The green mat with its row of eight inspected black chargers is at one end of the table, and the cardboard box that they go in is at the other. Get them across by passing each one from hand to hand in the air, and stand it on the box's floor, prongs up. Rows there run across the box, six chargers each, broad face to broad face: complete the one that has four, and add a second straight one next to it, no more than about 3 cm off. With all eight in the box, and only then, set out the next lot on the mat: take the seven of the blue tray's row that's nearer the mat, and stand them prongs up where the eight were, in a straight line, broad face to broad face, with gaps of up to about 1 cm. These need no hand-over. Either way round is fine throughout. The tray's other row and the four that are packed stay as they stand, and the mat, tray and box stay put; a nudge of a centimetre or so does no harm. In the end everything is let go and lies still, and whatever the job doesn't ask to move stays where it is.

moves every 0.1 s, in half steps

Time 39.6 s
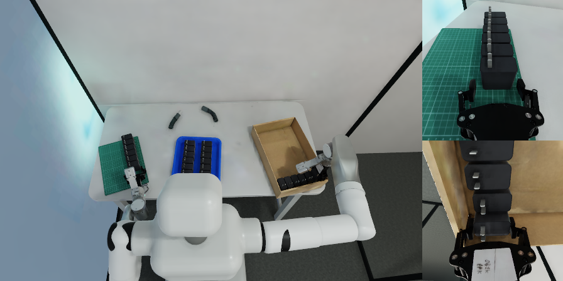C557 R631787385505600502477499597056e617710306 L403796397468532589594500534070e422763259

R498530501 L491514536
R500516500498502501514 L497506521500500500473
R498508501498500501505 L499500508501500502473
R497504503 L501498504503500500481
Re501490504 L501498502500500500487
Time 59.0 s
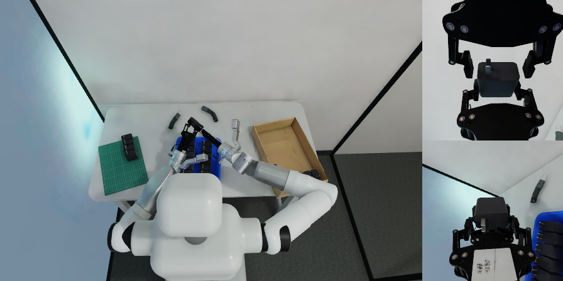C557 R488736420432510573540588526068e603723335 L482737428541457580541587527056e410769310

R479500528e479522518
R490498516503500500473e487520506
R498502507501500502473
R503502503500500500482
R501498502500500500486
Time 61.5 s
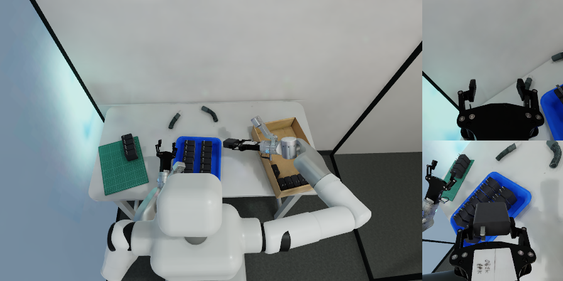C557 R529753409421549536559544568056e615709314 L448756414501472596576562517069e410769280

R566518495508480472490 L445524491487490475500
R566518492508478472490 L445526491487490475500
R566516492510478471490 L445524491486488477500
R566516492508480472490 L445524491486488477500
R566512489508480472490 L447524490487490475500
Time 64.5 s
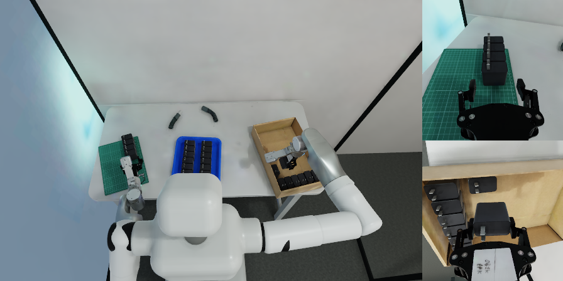C557 R591771395499598519478481596056e617702308 L401783405469531590594500533070e420767266

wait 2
R503520500490500498490 L496518508
R503538500482500497490 L494540515
R497556500479500497490 L491554526
R496566498479500497490 L490554535
R496568495482500497490 L488542541
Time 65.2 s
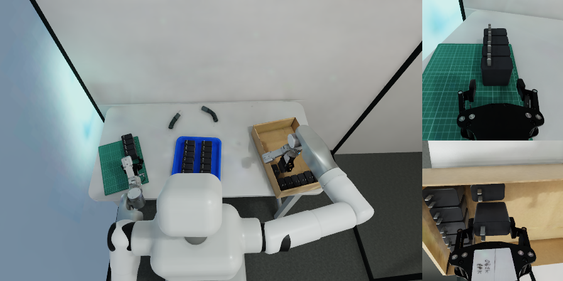C557 R591782395502600505478495597056e615704317 L398793410468531590594500533070e420769271

R496564495486500496490 L488532544
R497548497493500498490 L489522540
R497534497e494492515 L490518535
R500518500500500500514e496486511 L495510519500500500473
R501502504499500498507 L499502508500500500473
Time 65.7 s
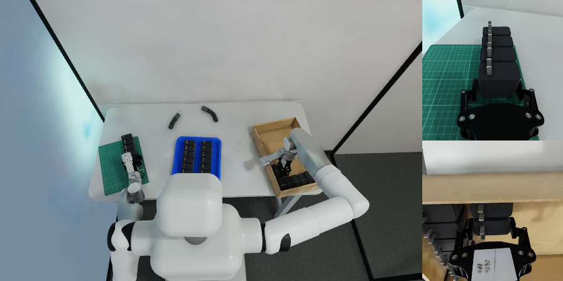C557 R591792394503600501477500597058e613704322 L395798418468531590594500533061e419771279

R499498506 L503500503500500500481
L503502500500500500487
R500480500503500500500 L503486497504504507487
R498460501 L505470493508508516487
R499440506509506508500 L505452491512510521490
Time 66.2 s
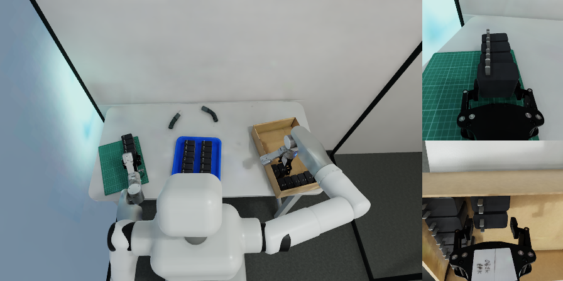C557 R591786395502600502478498598063e614703320 L396793417469525592595506531056e417770277

R496430508513512515500 L508446488512510521490
R487430506512518521500 L516444492511510519490
R473436505512520524500 L526446494511510519490
R457452502503522526500 L536452499512508521490
R446468501496524527500 L543458501511508519490
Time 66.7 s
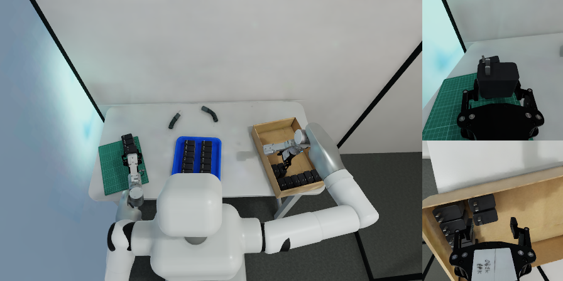C557 R583772396482598510497489599063e616701313 L401780416473510596595521525056e413768273

R440480503493524526500e498488510 L552464503510510518490
R437484506492522528500e497488513 L554466505511510519490
R440486509492522525500 L555470506511508517490
R438488513492524525500 L555472509511508517490
R435490510492524528500 L556476511510508518490
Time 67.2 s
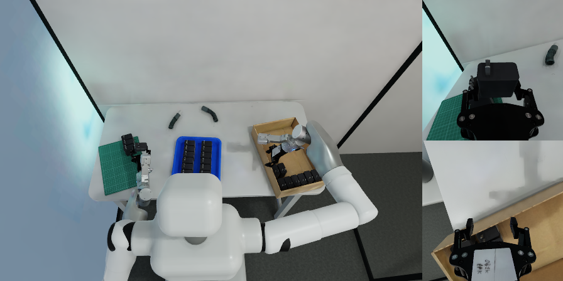C557 R566768398460591510521499598063e615700315 L414773417479497598592535520056e412768274

R435492510492524528500 L556478511510508518490
R438492510491522526506 L557476509511510517490
R435492510491522526506 L557478509513510518490
R437492511492524528505 L555478509511508519490
R435494510492522528500 L556478511510508518490
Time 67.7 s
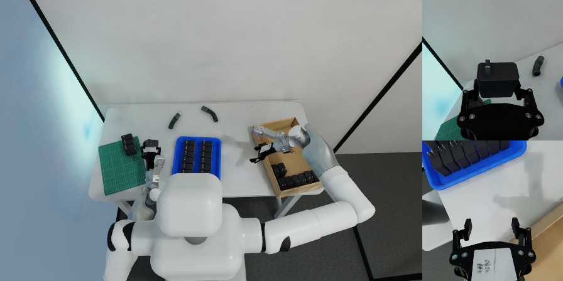C557 R550764401440579515541514590068e615702317 L428767420488485598586548518056e412769279

R435494510491522526500 L556476511511508517490
R435494510491522526500 L556478511511508517490
R435492510492522528500 L556476508510510518490
R437494509492522528500 L556474508510510518490
R435492507492522528500 L555474509511508517490
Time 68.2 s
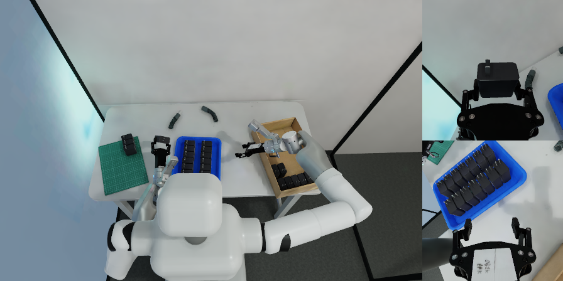C557 R534761405426562525554532578068e615705318 L442761422499475597578560517056e412770284

R434490508492522528500 L553474510511508517490
R434488508492522528500 L553474510511508519490
R435486507491522526500 L552472509511508519490
R437484506491522526500 L552472509511508517490
R434482505492520528500 L553470508511508517490
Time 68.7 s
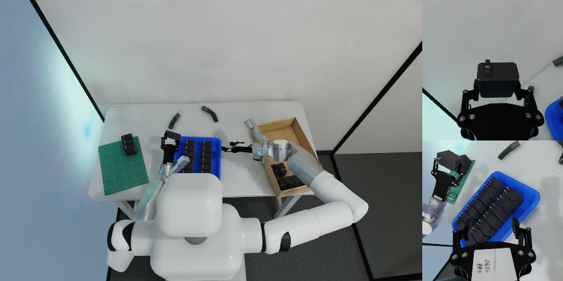C557 R518756409420545539559551562068e614708319 L455754424510466594569570518056e412771291

R435480507492522528500 L552470509510508518490
R437478506492522528500e493530511 L552468509510508518490
R439472504492520528500e492532512 L552468509511508519490
R440470503493522529500 L550468507511508519490
R443464503493522529500 L549466509511508517490
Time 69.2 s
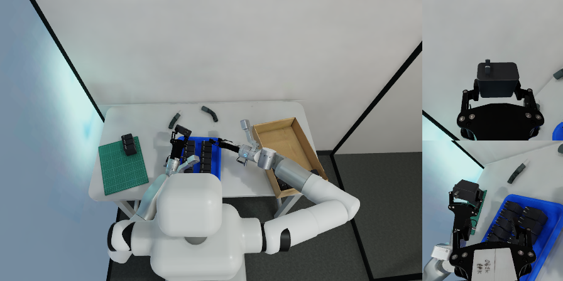C557 R504748413421527555556570545068e612714322 L468747426523461589557579520056e412771299

R448464500491520526500 L548468507511508517490
R466474500494512515500 L529480504506506510490
R469468500497512518500 L535474505506506513490
R468454506495520525500 L550462507511508519490
R466458497492522528500 L548458504515510521490
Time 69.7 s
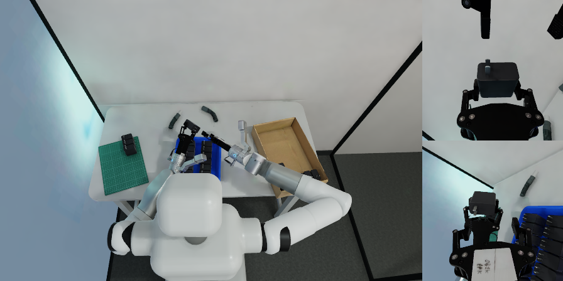C557 R496738415428515568547582532068e609718326 L479739428534458584547585524056e411770306

R472466497493522529500 L535470505514510523490
R482486494496510517500 L518486503509506514490
R489500493 L506494501
hold
hold
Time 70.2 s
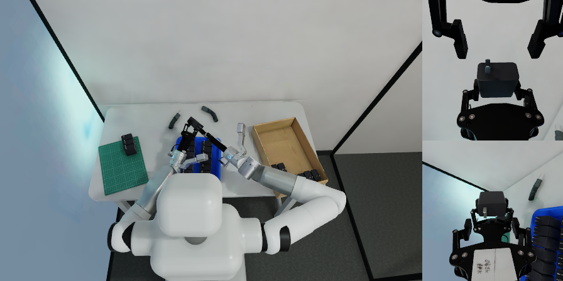C557 R494735414432509573541587527068e607722329 L482737428540457581541587526056e410769310

hold
R489504512
R478504524
R467502535
R463500544
R470498536500498500500
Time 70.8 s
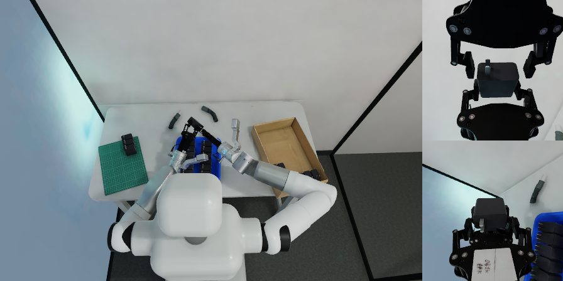C557 R487737421432510572541587526068e602724335 L483737428540457581541587527056e410769310

R478496526
R489496515500500500473e486516509
R494496505500500500473e493516501
R498502501500500500482
R498500501500500500486
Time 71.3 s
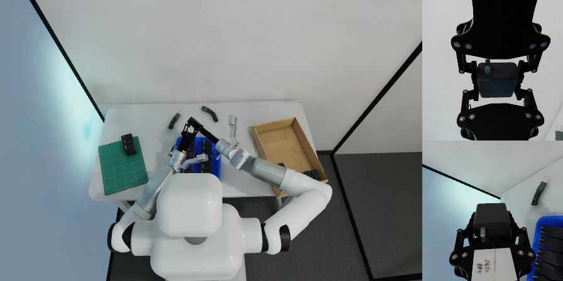C557 R485736424432510572541587527056e599727337 L482737428540457581541587527056e409769310

R497500500500500500486 L500500500500500500514
R497500500500500500486 L500500500500500500514
L500500500500500500512
hold
R516498484501496494490 L494506487497500497500
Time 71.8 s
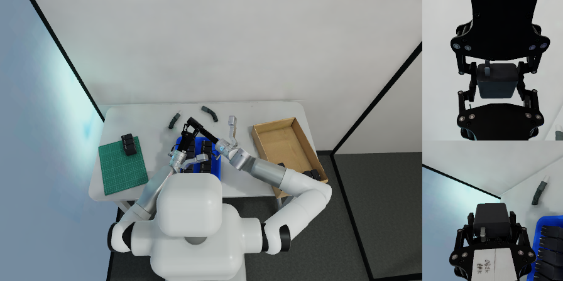C557 R485737423431511572541587527056e600726336 L482737428540457581541587527069e409769309

R528496468502490490490 L487514475496498495500
R547498466505490488490 L475524466496496495500
R558504467505490488490 L465528464495496494500
R566514476506488482490 L456532472492494491500
R570522484506486479490 L449532480491494486500
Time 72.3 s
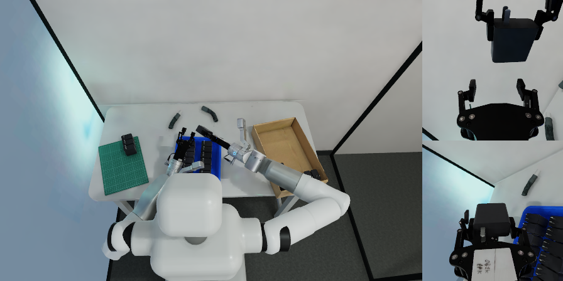C557 R496739416426517565548581534056e609719326 L477741420536457583545586525069e406769300

R570524491508482475490e527474451 L443532488489492481500
R571526495508480472490e522478458 L441530492486488477500
R574526498508482472490 L444530495485488476500
R573528497508480472490 L444528495484488474500
R571524498508480472490 L442528496485488473500
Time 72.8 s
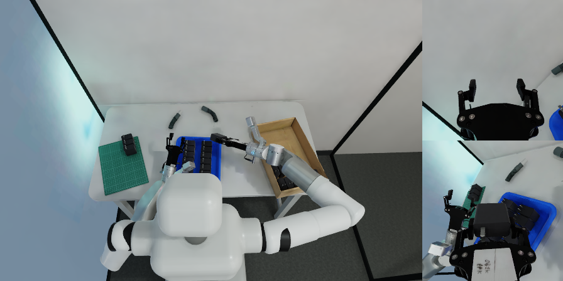C557 R514747412420533549558563552056e614713317 L461749418519462591562576519069e407769290

R571526501508480472490 L442526496487488475500
R571524498508480472490 L442528496485488476500
R571522498508480472490 L442526496485488476500
R571520495509480474490 L442526496485488476500
R571518495509480474490 L442528496487488475500
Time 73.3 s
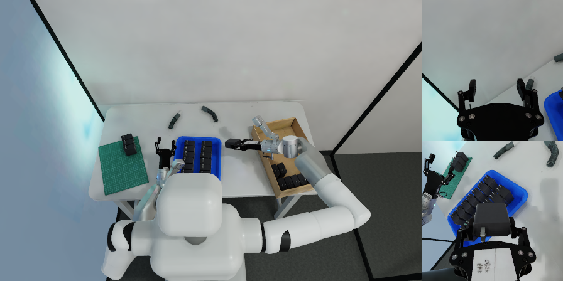C557 R529754410421549537559545567056e615710315 L449755418503471596575564517069e409769284

R572518492508480472490 L442528496487488475500
R570514494508480472490 L442528496485488476500
R570514491508480472490 L442528496485488476500
R572512489508480472490 L442528493485488476500
R571510488507480474490 L442528493485488476500
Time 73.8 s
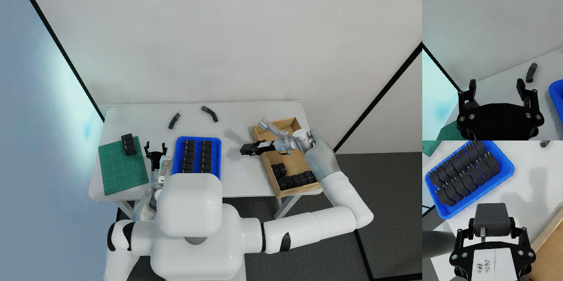C557 R549760406431568524552523582056e616707314 L433763417487486598587546518069e413769277

R569508489509480474490 L441526495485488476500
R571508488509478474490 L442526496485488476500
R571506485508478472490 L444526495487490475500
R572506487508480472490 L442528493487490475500
R569506486509480474490 L440528493485488476500
